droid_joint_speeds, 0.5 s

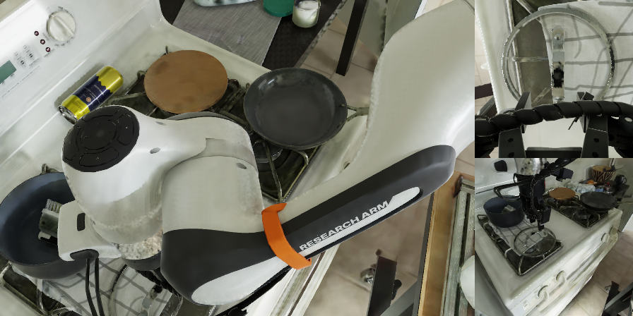R joints 14 17 13 -100 -4 116 -47, 565 282 128, -2 1 -100, 97 -25 -2, 51. Camera 380 452 785, 20 -51 -84, -93 -36 0

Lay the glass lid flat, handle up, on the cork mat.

[0.00, 0.00, 0.00, -0.01, -0.01, 0.02, 0.00, 0.42]
